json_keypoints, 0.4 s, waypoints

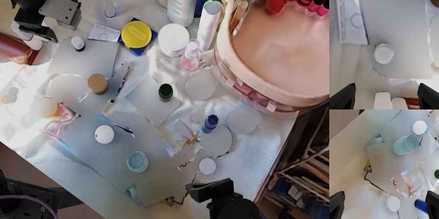R 80 -88 162, 12 58 -80, 88 32 36, 87. L 409 308 91, -2 -22 -98, -100 6 1, 64. Camera 112 -25 704, 25 6 -97, 23 -97 0
{"right": {"points": [65.0, -158.6, 258.2, 32.9, -105.3, 142.5, 126.4, -71.5, 181.3]}, "left": {"points": [412.2, 333.7, 208.3, 367.5, 310.1, 91.6, 451.3, 305.0, 90.8]}}

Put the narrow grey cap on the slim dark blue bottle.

{"right": {"points": [65.1, -158.5, 258.2, 32.5, -105.5, 142.3, 126.8, -71.4, 181.4]}, "left": {"points": [413.3, 328.1, 196.0, 369.6, 300.8, 80.0, 452.3, 294.9, 79.9]}}
